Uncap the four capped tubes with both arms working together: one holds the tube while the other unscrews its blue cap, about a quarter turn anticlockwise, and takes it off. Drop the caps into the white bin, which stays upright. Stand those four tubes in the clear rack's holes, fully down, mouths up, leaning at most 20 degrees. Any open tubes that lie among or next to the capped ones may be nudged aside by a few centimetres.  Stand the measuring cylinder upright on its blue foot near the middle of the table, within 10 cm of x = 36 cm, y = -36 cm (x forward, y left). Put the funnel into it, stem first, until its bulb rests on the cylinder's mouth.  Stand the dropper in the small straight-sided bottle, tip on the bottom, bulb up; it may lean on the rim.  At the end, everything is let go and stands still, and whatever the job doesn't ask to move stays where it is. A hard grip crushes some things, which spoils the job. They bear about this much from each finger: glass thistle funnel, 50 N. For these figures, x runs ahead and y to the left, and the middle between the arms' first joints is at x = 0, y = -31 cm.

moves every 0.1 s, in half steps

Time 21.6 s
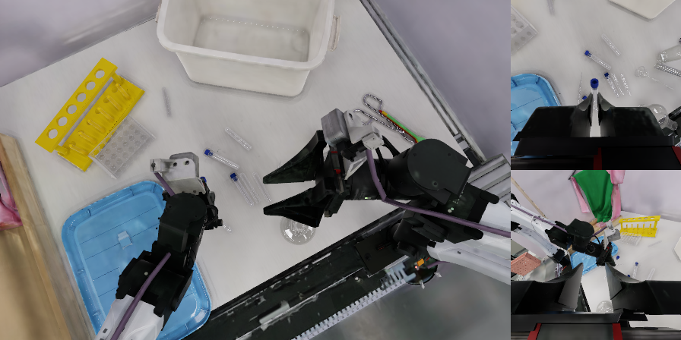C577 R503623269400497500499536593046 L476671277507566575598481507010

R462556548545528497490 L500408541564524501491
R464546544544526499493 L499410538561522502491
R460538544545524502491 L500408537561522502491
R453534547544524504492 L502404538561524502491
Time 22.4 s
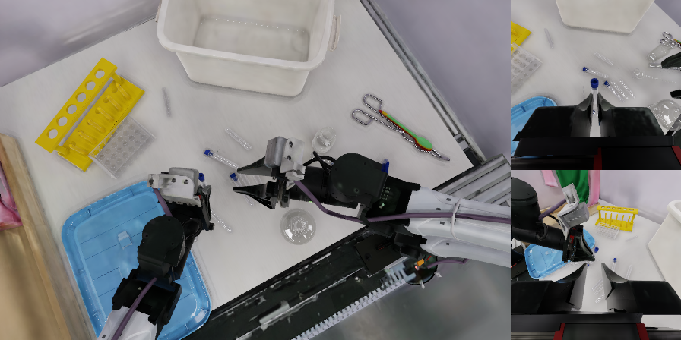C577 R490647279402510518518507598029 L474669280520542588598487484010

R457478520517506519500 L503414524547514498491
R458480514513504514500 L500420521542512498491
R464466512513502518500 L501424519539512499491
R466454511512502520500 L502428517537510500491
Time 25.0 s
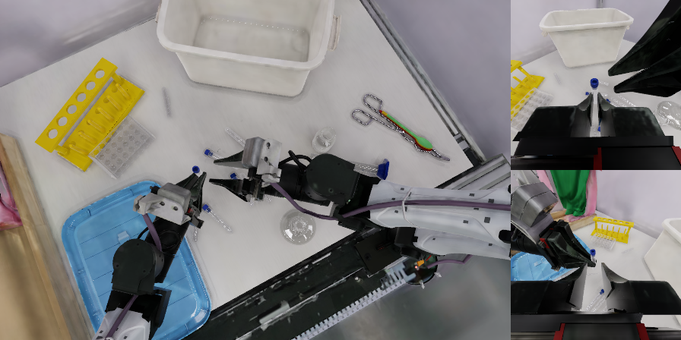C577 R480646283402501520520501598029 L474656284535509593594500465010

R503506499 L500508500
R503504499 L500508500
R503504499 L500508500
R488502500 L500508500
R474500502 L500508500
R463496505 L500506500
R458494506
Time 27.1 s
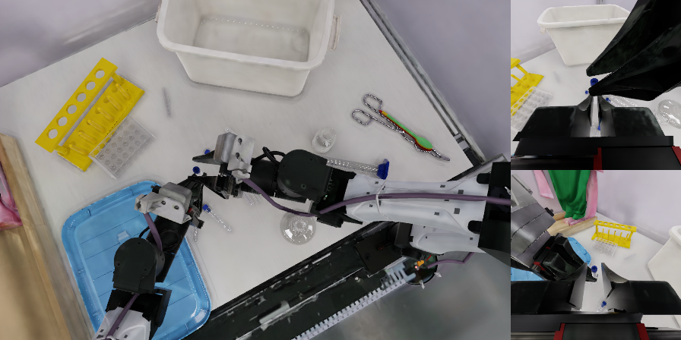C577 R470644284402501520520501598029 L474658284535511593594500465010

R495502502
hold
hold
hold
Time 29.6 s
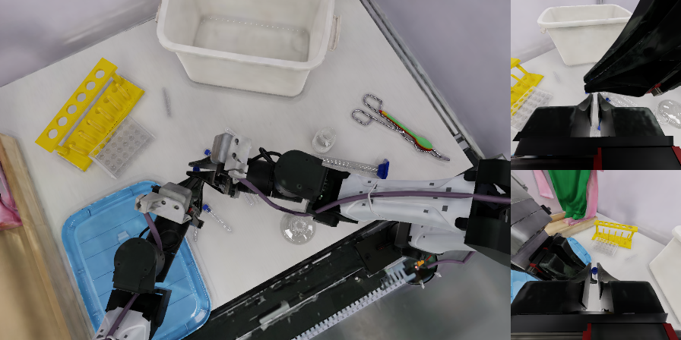C577 R469645284402501520520501598011 L474658284535511593594500465010

R504506502499500497489
R504506502499500497490
R504506502499500497490
R503504499499484497490 L502498501500516500491
R502504496499468497490 L502498501500532500491
R501504494499452497490 L503498499500548500491
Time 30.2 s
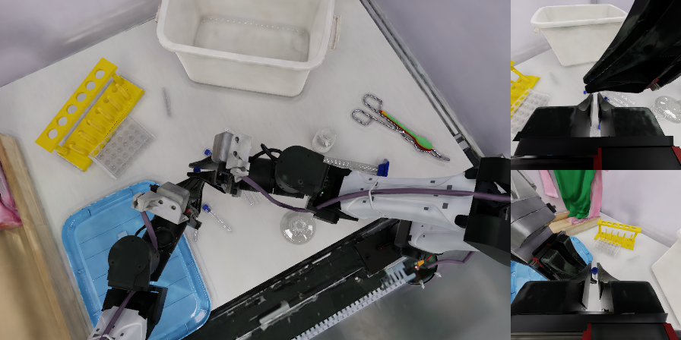C577 R469645283401501512512501599011 L474658284543511589590498457010

R498502495499444497490 L504498500500556500491
R497502494499438497490 L502498501502558501491
R495502493499436497490 L501498498502558501491
R499502490499436497490 L503500495502560501491
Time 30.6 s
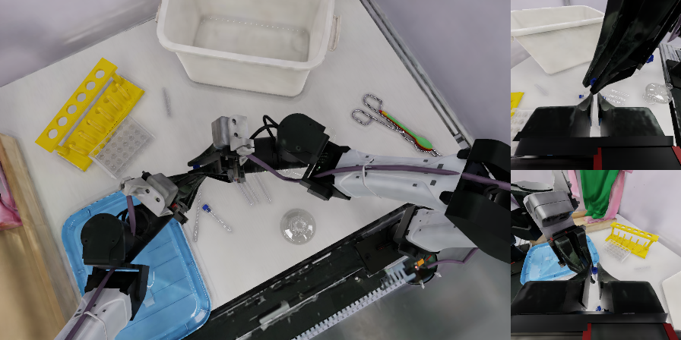C577 R469645284401500487487501599011 L474657285566510575575497434010

R501500487499434497490 L505502491502560501491
R503498486500434496490 L506506489502562501491
R506496485498432495490 L508508486502564501491
R508492482498430495490 L508512482499564502491
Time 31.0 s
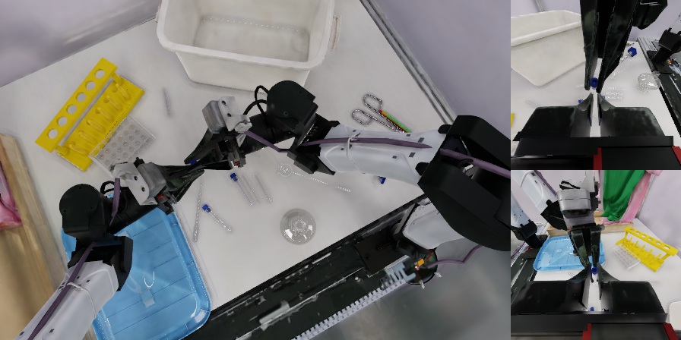C577 R468644285408500462462501592011 L473656286583509556556499417010

R509490480498430495490 L510518478497566501491
R510492478497444496490 L512520475494550499491
R511496476497460496490 L514522471492534498491
R512500479497474496490 L513524468490520497491
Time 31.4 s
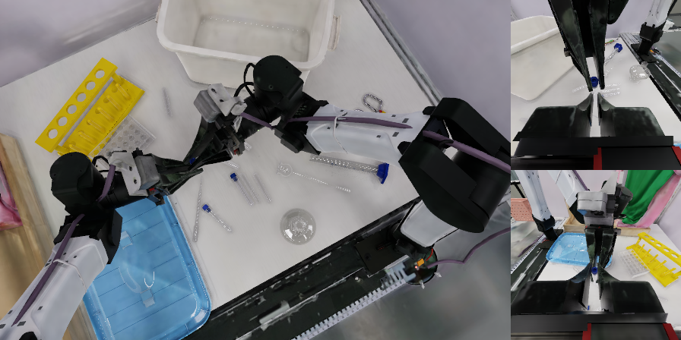C577 R469643284418500443443502582011 L473656286592509538538502407010

R508498486497484496490 L509520475490512497491
R504496493499488497490 L507518483490508497491
R503494495498490499490 L505516487490506497491
R501494498498492499490 L504516489489504499491
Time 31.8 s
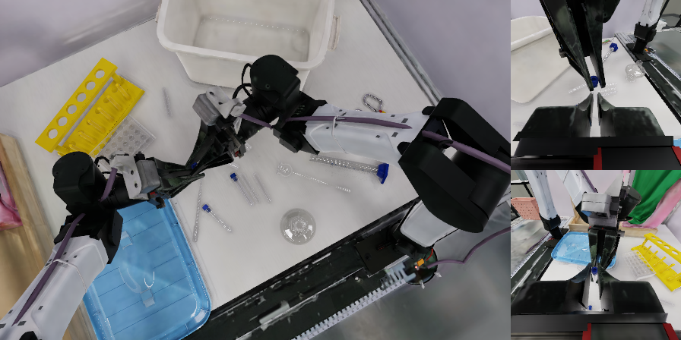C577 R469643282421500439439502579011 L474657284594509534534501406010

R498496499 L502514492489502499491
R496498503 L503506495
R495500504
R497500505
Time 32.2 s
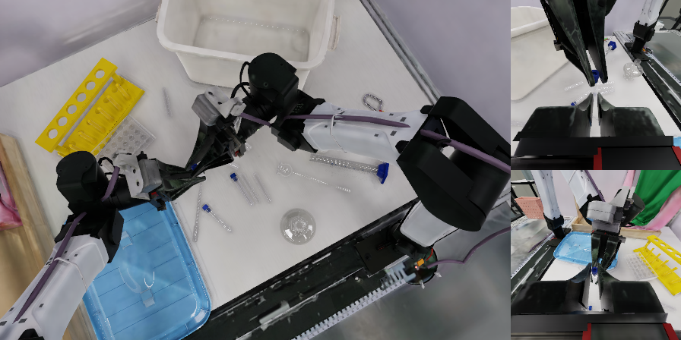C577 R470643281423500437437502577011 L474659283594510534534497406010

R497500505 L502496501
R497500505 L502496501
R497500505
R498500504
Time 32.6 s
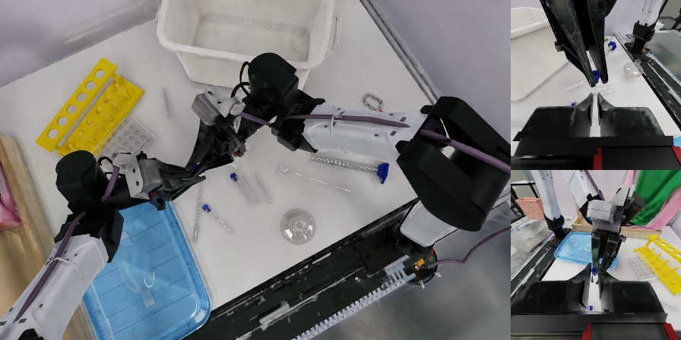C577 R470643281423500437437503577011 L474659283594510533534497406010

hold
hold
hold
hold
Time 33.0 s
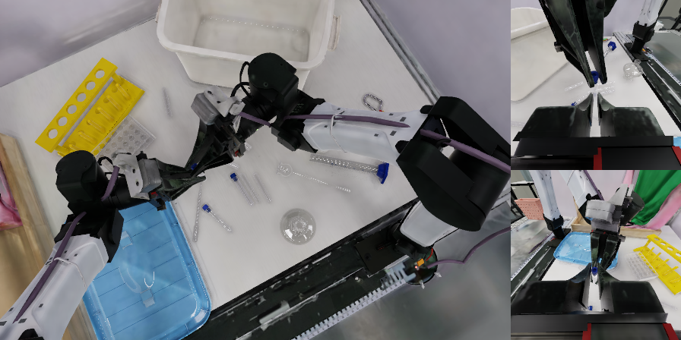C577 R469643282422500437437503578011 L474659283594510533534497406010

hold
hold
hold
R500480500 L499506502
R500462500 L500514500
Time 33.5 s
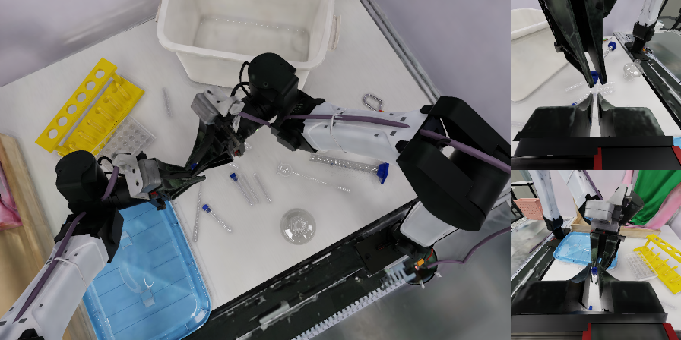C577 R469643282422500437437504578011 L474659283594509533534498406010

R504446525501506498490 L482516508500488500491
R510434549504514497490 L463516514500478500491
R517438553504516497490 L458514514500474500491
R521444566505520498490 L446516518497466501491
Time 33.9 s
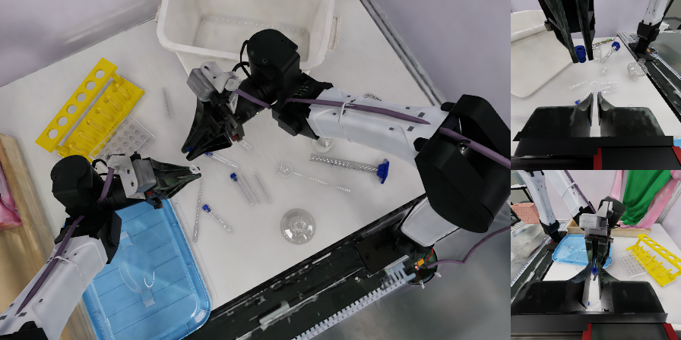C577 R469636289418501442442506582011 L471659285592508538538499408010

R521458569505520498490 L445514522497462501491
R522464581505522496490 L441512524496460500491
R518472558506516497490 L453512520496466500491
R519472561506518497490 L450508520497464501491
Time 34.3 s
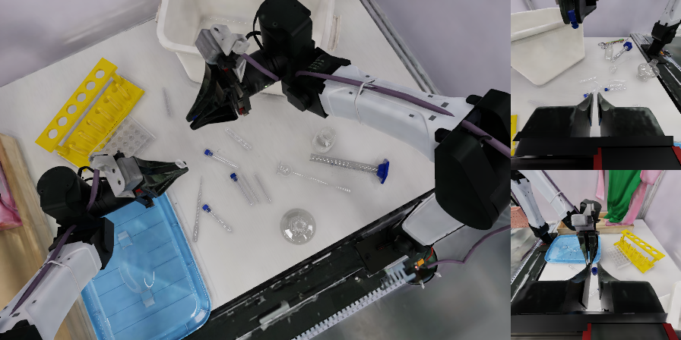C577 R471632301412504452452506588011 L465659288586508550550499414010

R519478561506518497490 L447510521497462501491
R522474576506522497490 L440510522495458502491
R518476563508516498490 L446508518496464500491
R517484564506516497490 L445504520497464501491
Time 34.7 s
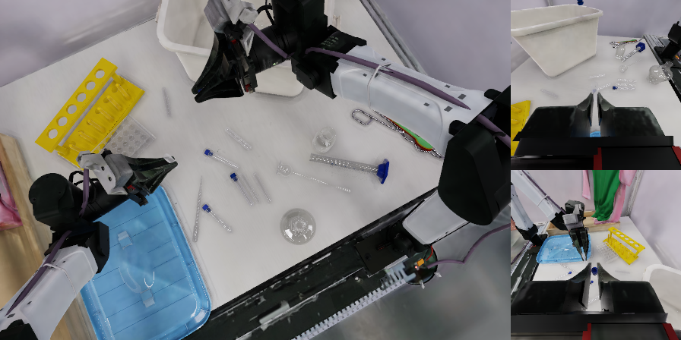C577 R473628311408506461462505592011 L459660291580508560560498420010

R514498565503518495490 L444502519497462501491
R516506582502522492490 L437502520499458502491
R515510568501518494490 L447502514499464502491
R514512570504518493490 L444500515499462502491
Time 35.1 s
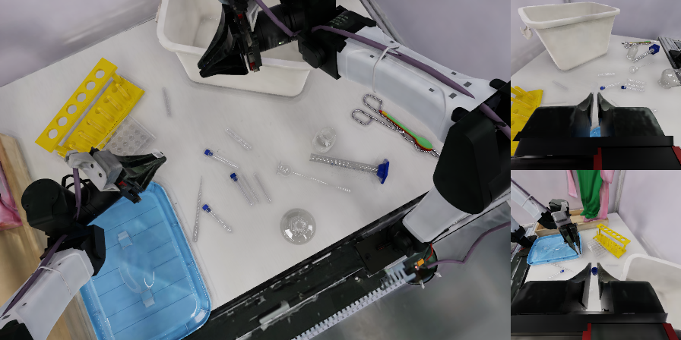C577 R475627322405509471471506596011 L453661293571509569570497428010

R514514570504518493490 L442496518499460502491
R515512584506520494490 L434494521501456503491
R515512568505516496490 L443492516502464501491
R515518568505518496490 L441490516504462502491
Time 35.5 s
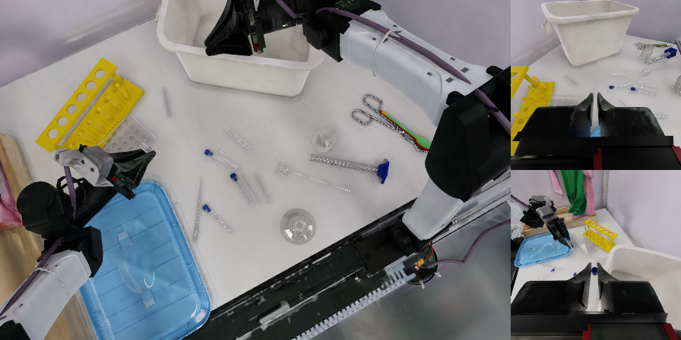C577 R478629335402512482482506598011 L447661297561510579579497439010

R515520568506518494490 L437490515504460502491
R514520583507520495490 L430490519502456501491
R513514567506516497490 L440492513502462501491
R517518569505518496490 L439490512501462503491
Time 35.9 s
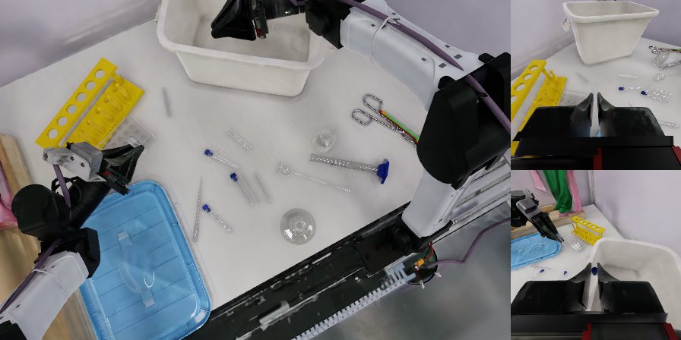C577 R479633345401515492493506600011 L440661300550510586587496450010

R514520570506518494490 L435490514503460504491
R515518584507522495490 L427488517503456504491
R513514567507516495490 L438488514504462502491
R513512539506510497490 L429486518504456502491
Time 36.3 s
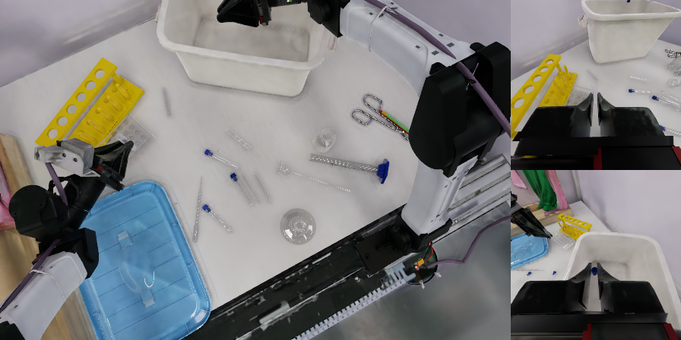C577 R481636356402518502503506600011 L434662302538512592592497462010

R506502515505502498490 L423484519505454503491
R501494503506498501490 L423482519505454503491
R500492500506498501490 L426490518505458503491
R500494500506498501490 L433496518505462503491
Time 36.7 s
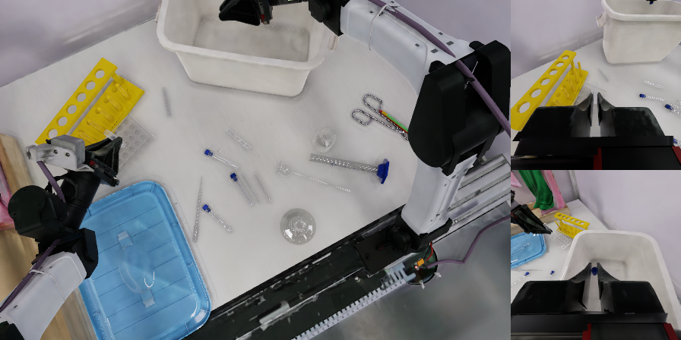C577 R482637357402519503504505600011 L428662304524513596597497476010

R500494500506498501490 L438502516507466504491
R500494500 L446502516507470504491
R500494500 L455500512507476504491
R499494497 L463496509507482504491
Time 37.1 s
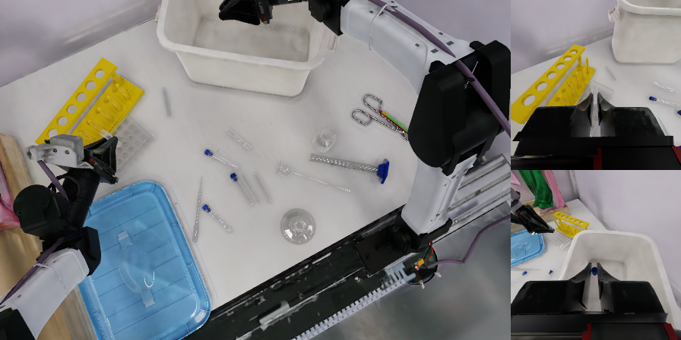C577 R482636357402519503504503600011 L424666305516514598599496484010

R499494497 L468496508509484505491
R499496497 L471498507509486505491
R499496497 L472500505509486505491
R499496497 L473494503507488504491
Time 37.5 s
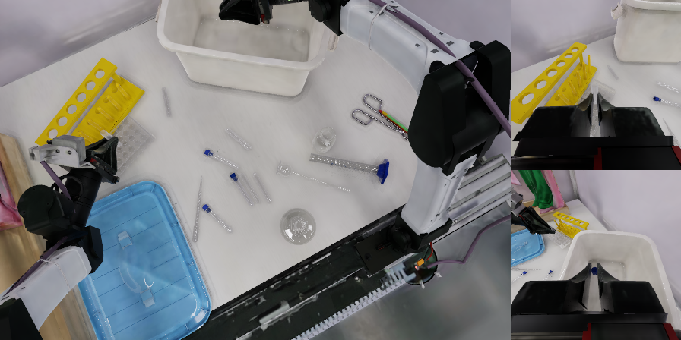C577 R482636357402519503504503600011 L424668306515513598599497485010

R499496497 L476488503507488504491
R499496497 L477486501507488504491
R499496497 L477486501507488504491
R499496497 L477486501507488504491
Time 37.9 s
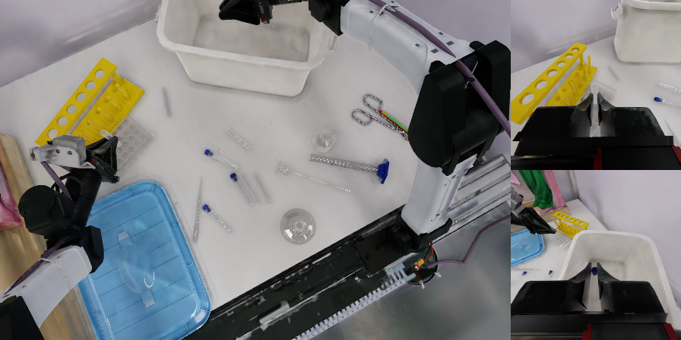C577 R482636357402519503504503600011 L423668306515513598599497485010

R501496498 L477488501505488503491
R501496498 L479490500505490503491
L483494498504492502491
L490498497
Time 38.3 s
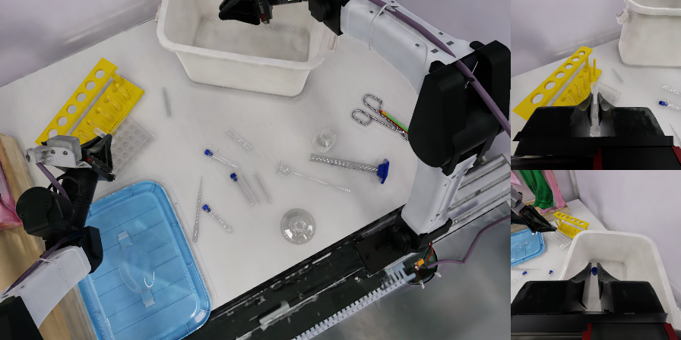C577 R482636357402518503503503600011 L420666307510510599599499490010

L497500496
L502504496
L505506496
L505506496
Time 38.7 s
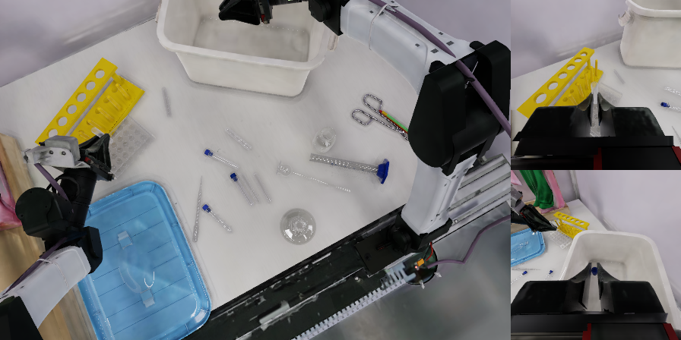C577 R482636357402518502503503600011 L420666307509509599600500491010

L505506496
L504504497
hold
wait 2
R500498500500500500517 L497504501
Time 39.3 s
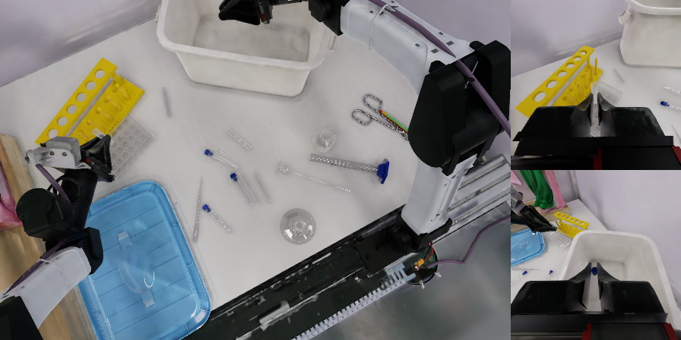C577 R482636357402518502503503600011 L420666306509510599600499491010

R500498500500500500517 L495508502
R500498500500500500516 L495516502
L495522502
L496528503
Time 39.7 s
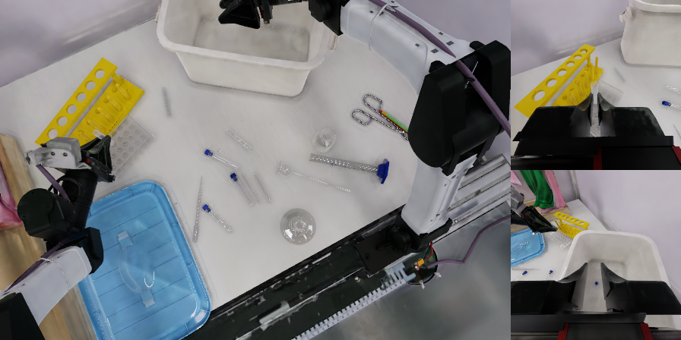C577 R482636357402518502503503600027 L420667306509510599600499491010

L497528501
L497526501
L497522501
L497522501
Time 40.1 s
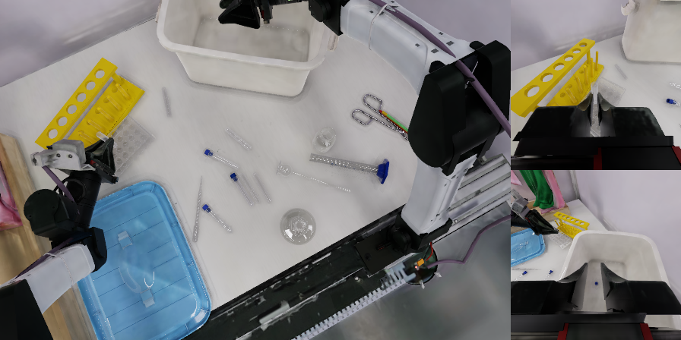C577 R482636357402518502503503600027 L419672306509511599600499491010

L497520501
L500520500
L500520500
L500516500
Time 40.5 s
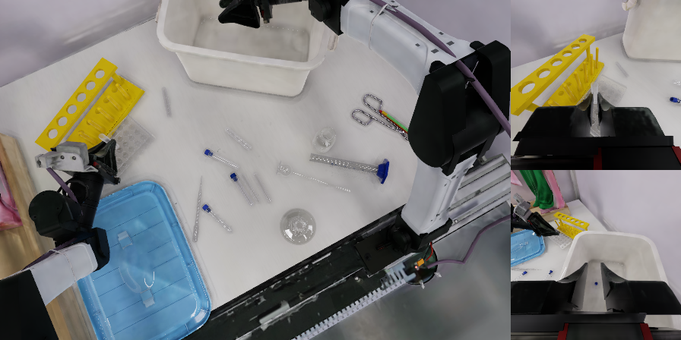C577 R482636357402518502503503600027 L419675306509511599600499491010

L500512500
L500506500
L500504500
L500506500
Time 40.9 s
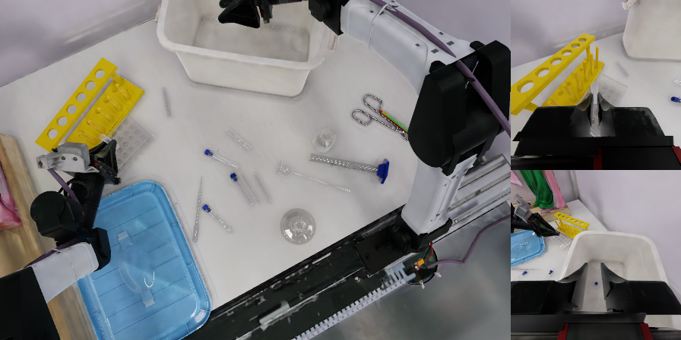C577 R482636357402518502503503600027 L419675306509510599600499491010

L500506500
L500506500
L500504500
hold
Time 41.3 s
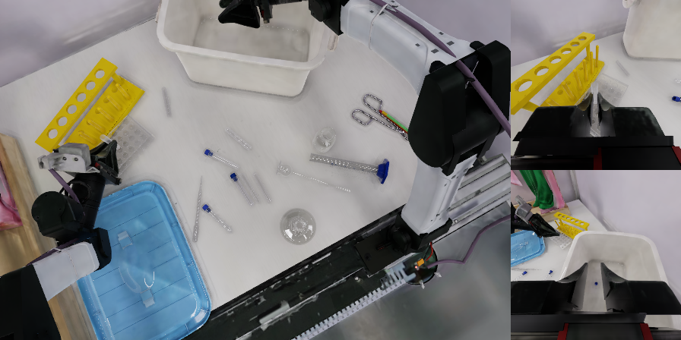C577 R482636357402518502503503600027 L419676306509510599600499491010

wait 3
L500500500500502500514
L500500500500502500514
L500500500500502500512
hold
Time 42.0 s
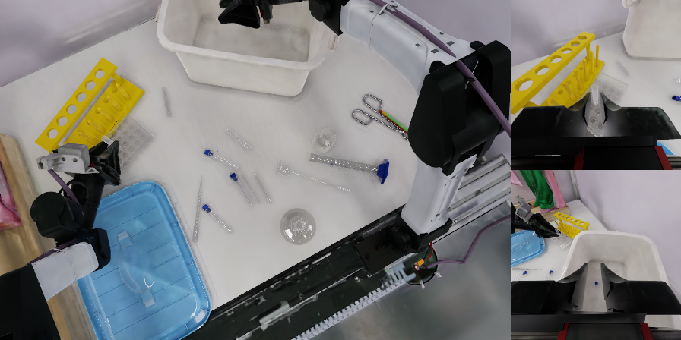C577 R482636357402518502503503600027 L419676306509510599600499491023

hold
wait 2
L499474497
L498448495
L497418476
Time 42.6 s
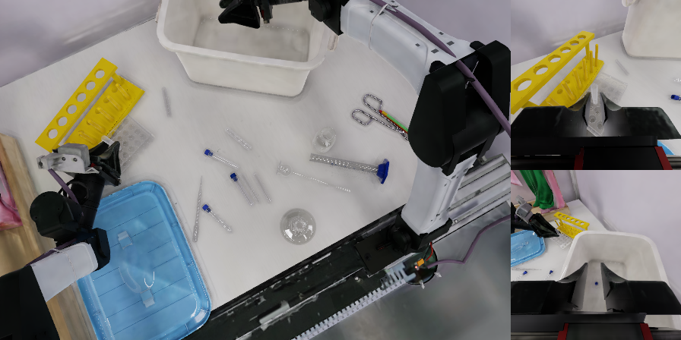C577 R482636357402518502503503600027 L419675306510511599600498490023

L495388456
L513402443489492496500
L534438439472488489500
L556494444453482481500
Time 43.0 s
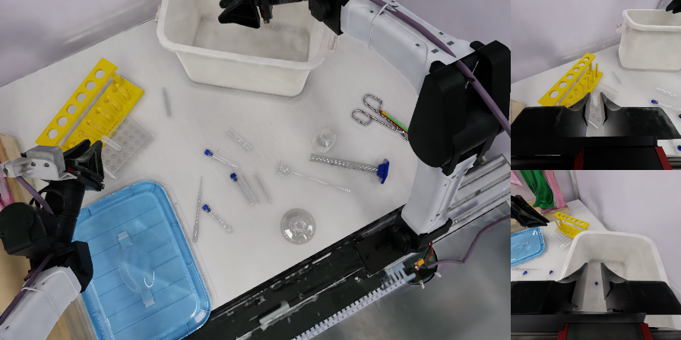C577 R482636357402518502503503600027 L420656300508510599600499492023

L566536447442476477500
L567560445434472475500
L559564443433468477500
L550552443436466479500
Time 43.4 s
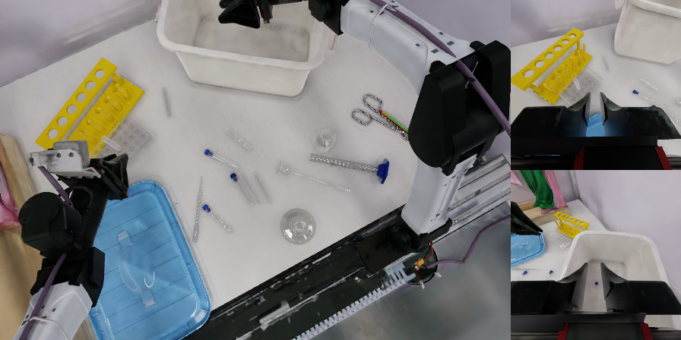C577 R482636357402518502503503600027 L432662294503536593599487501023

L546530450442464482500
L547514453445464483500
L548510451445464483500
L548510446445464483500
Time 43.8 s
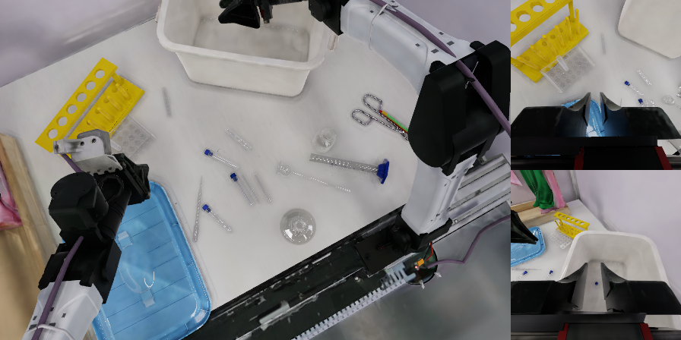C577 R482636357402518502503503600027 L440665290498555583597482515023

L548512442445464483500
L548516438444466485500
L551522437442466484500
L550530434440466485500
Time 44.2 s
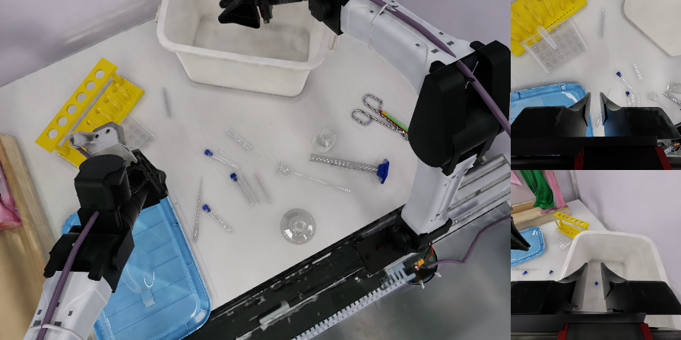C577 R482636357402518502503503600027 L451666285495574567592477533023

L552532431439466487500
L552528431439468487500
L553522429441468488500
L553520429440470489500
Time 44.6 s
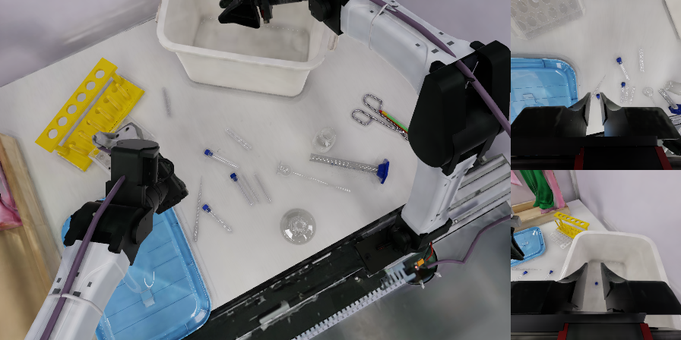C577 R482636357402518502503503600027 L460669280495589545584479549023

L554518427440470489500
L559516425439472487500
L560514424439472487500
L562512420440472485500
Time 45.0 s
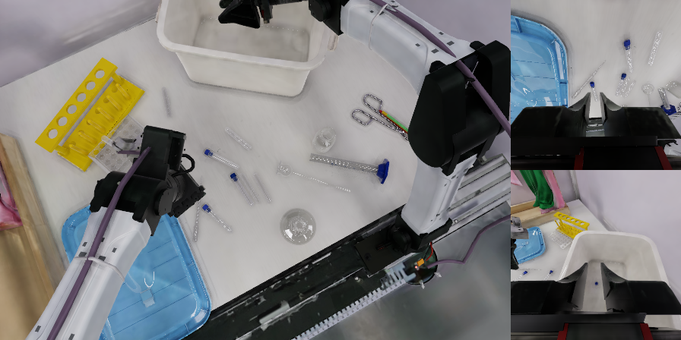C577 R482636357402518502503503600027 L468673275498597522576487563023

L559510423441474486500
L545504431453480490500
L532508442462486495500
L523512451471490498500
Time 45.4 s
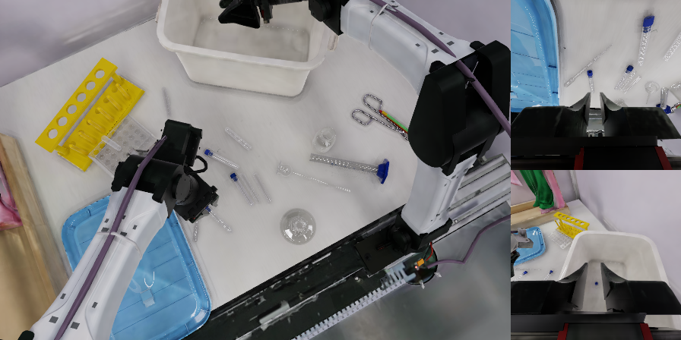C577 R482636357402518502503503600027 L474676270503600506569493572023

L516514459477494501500
L513516464479496500500
L512516466481498501500
L510514465483498502500
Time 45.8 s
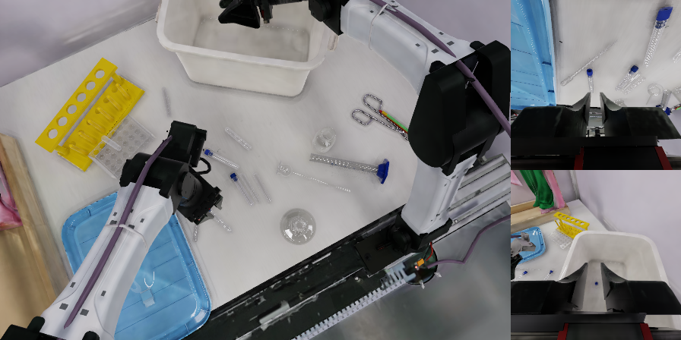C577 R482636357402518502503503600027 L476679269506600501567496574023

L510516465483498502500
L509516464483498502500
L507518463482500504500
L504516463484500505500
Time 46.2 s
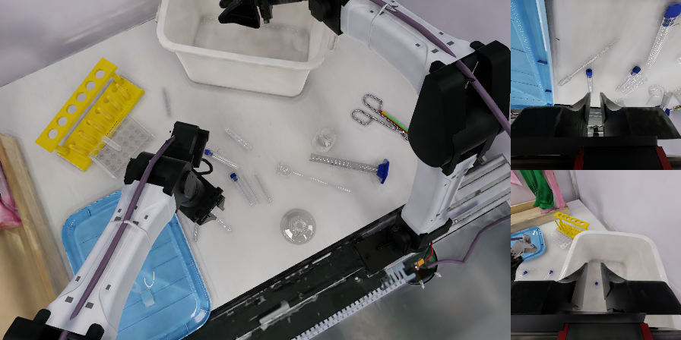C577 R482636357402518502503503600027 L477680268507600498565497576023

L503512465485502506500
L502506467486502504500
L502504467486502504500
L500504466486502504500
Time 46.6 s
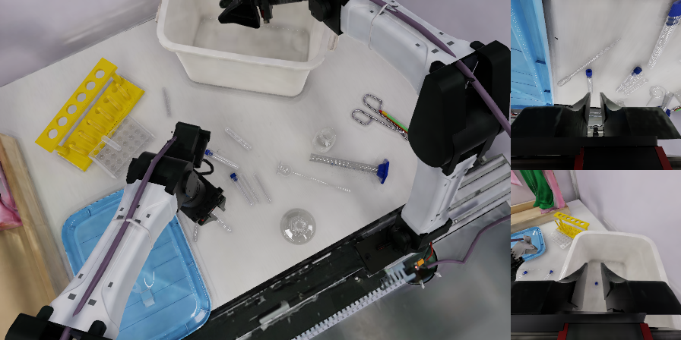C577 R482636357402518502503503600027 L478681268507600498565497576023

L500504468488502505500
L500504470488502505500
L497504473488502505500
L495502479491500504500
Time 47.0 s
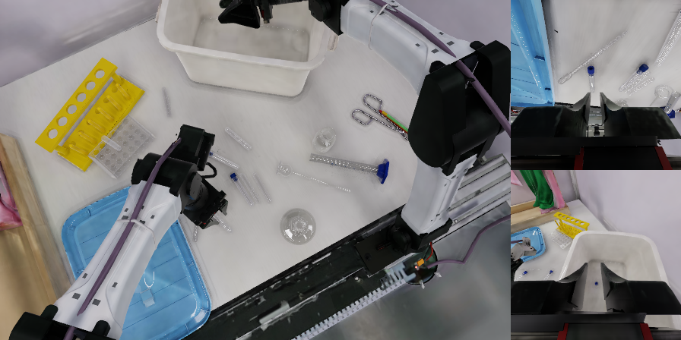C577 R482636357402518502503503600027 L479681266506600495566500575023

L493500487494500503500
L496500495
hold
hold
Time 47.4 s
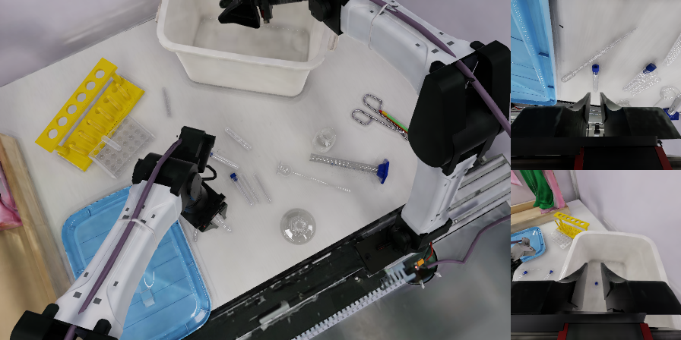C577 R482636357402518502503503600027 L478682264505599491566503575023

L500500504
L500498504
L500498504
L500498504
L500498504
L500498504
L500498504
L500498504
L500512504
L499524506
L499532506
L498536504
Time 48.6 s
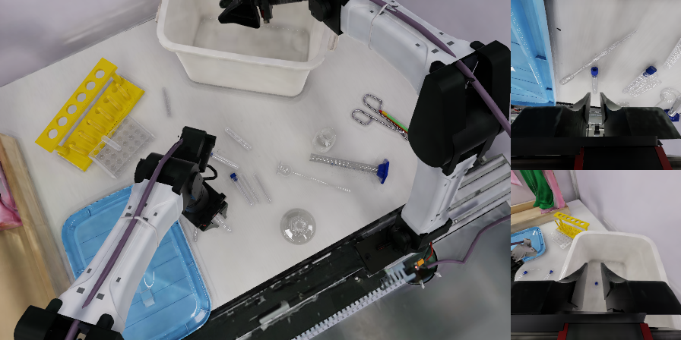C577 R482636357402518502503503600027 L478684264505599491566503575023

L499532502
L499528502
L500526504
L499526502
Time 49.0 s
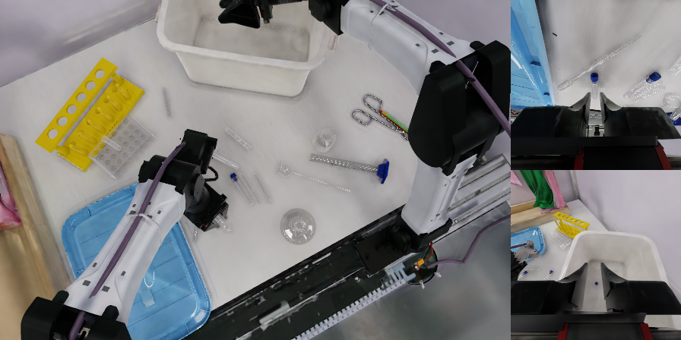C577 R482636357402518502503503600027 L478687264505599491566503575023

L499528502
L500524500
L500518500
L500514500
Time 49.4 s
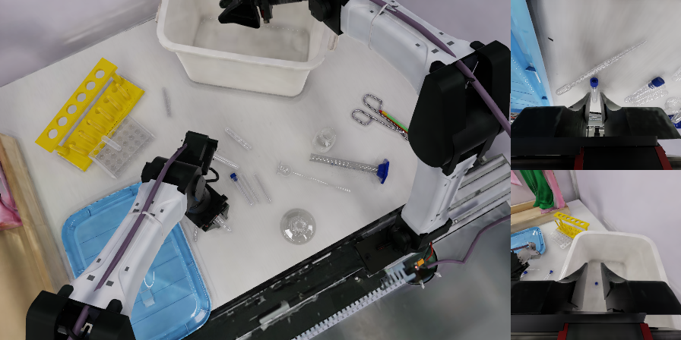C577 R482636357402518502503503600027 L478689264505599491566503575023

L500510500
L498510499
L498510499
L498508499
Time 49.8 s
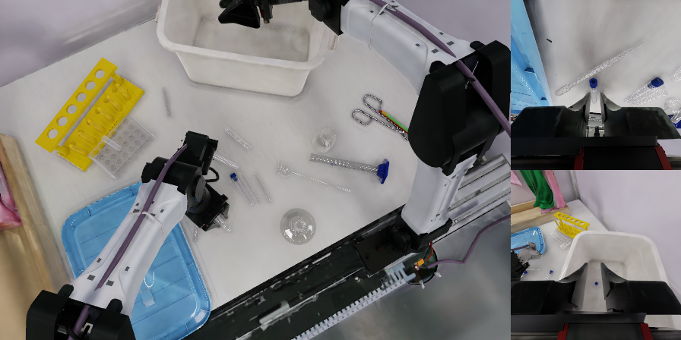C577 R482636357402518502503503600027 L479689265506600492566502575023

L499508497
L498506499
L499506497
L497506496
L497506496
L497506496
L497506496
L497506496
L497506496
L497506496
L497506496500502500478
L497506496500502500478
